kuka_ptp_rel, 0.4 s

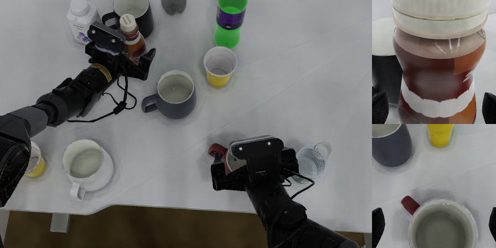R joints 57 73 -34 -65 32 90, 259 -118 126, 71 19 -67, 26 -96 0, 99. L joints -17 119 -65 16 -25 -10, 516 127 63, 82 -37 -44, -41 -91 0, 87. Camera 20 -22 891, 36 2 -93, 6 -100 0

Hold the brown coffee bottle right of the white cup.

R: GRIP(99.8)
L: PTP_REL {A1 0.09, A2 -0.04, A3 -0.33, A4 0.86, A5 0.30, A6 -0.75}
L: GRIP(45.9)
